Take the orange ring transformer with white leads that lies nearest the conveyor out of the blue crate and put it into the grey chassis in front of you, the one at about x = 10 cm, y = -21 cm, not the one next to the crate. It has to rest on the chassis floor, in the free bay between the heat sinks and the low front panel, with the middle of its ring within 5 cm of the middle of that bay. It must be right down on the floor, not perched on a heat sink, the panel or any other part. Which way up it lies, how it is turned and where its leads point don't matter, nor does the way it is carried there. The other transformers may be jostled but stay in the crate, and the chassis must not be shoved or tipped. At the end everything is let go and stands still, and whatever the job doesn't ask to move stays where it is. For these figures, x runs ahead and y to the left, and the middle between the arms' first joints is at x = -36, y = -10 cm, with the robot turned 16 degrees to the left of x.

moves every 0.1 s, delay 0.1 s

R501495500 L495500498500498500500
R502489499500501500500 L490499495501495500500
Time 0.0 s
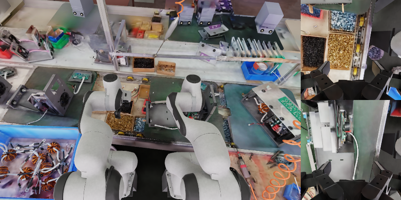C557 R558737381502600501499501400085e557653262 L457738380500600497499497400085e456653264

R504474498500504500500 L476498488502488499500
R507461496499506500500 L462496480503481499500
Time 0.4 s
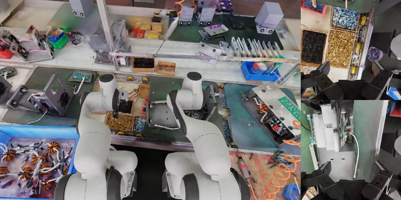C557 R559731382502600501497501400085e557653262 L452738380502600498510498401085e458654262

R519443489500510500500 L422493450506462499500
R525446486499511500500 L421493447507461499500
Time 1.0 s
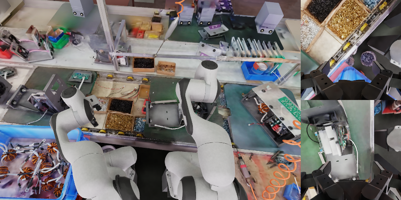C557 R569709378501600502479502402085e554655258 L416733362503600509563505422085e472662252

R556497474498523498500 L423496455505459498500
R554500474498522498500 L421494457505459499500
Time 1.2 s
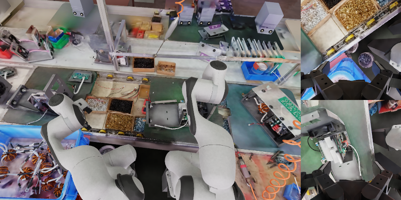C557 R579707374501600501465501406085e552656258 L402732354503599514581506441085e477663253

R542500477498517498500 L419494458504459498500
R532500481498513498500 L416496459502459497500
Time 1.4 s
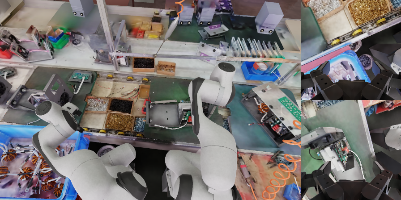C557 R585707372500600501458501409085e551656257 L394731349501598518589508455085e480662254

R518500485498508498500 L413503461501458496500
R510500489498505498500 L411510463501457495500
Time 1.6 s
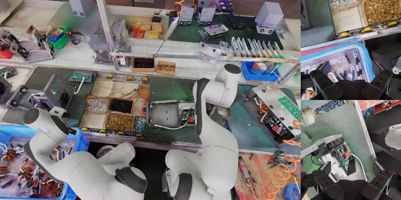C557 R589707371500600501453501412085e550656257 L383729344498597522596508474085e480660258

R505499491498503498500 L416523469500459495500
R504499491498503498500 L422533475500462495500
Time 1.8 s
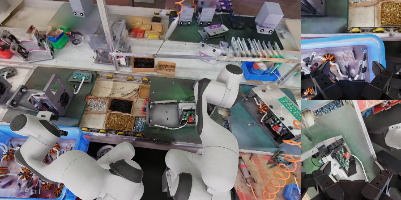C557 R590708370500600501451501413085e550656257 L371729338494597524600507495085e477657263

R504499491498502498500 L433545485500469495500
R504499491498502498500 L441552492501474495500
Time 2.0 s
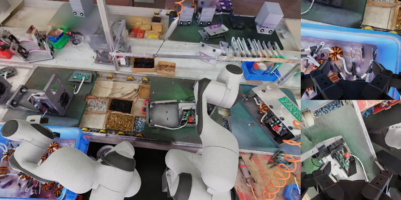C557 R590708370500600501451501413085e550656257 L360733335491597524599506514085e472652269

R503499493 L449560498501478495500
R502499495 L454564501501480495500
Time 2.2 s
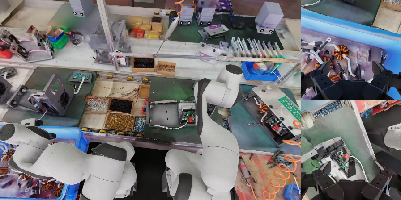C557 R590708369501600500450500413085e549656257 L352740333489596524597504526085e465649275

R501499497 L460563504500482496500
L464560507500484497500
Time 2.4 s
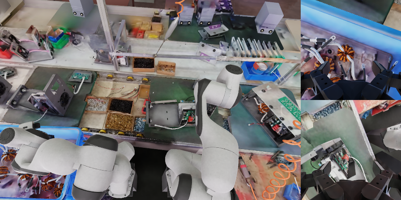C557 R591707368502600499450500414085e549656257 L346749333489596525594502535085e458647281

L472547506499488498500
L477536505499491498500
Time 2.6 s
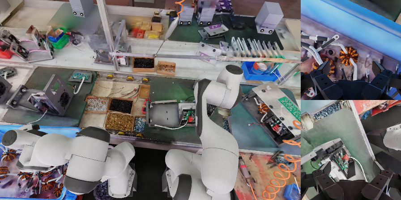C557 R591707368502600499449500414085e549657256 L342757334488596524591501542085e451646288

L484521502499495499500
L488510500
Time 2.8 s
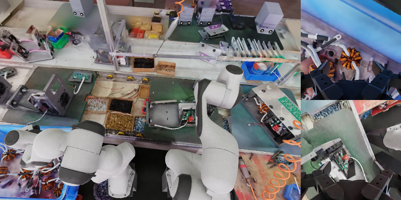C557 R591707368502600499449500414085e549657256 L340762335488597523589500547085e447645293

L492504499
L495502499
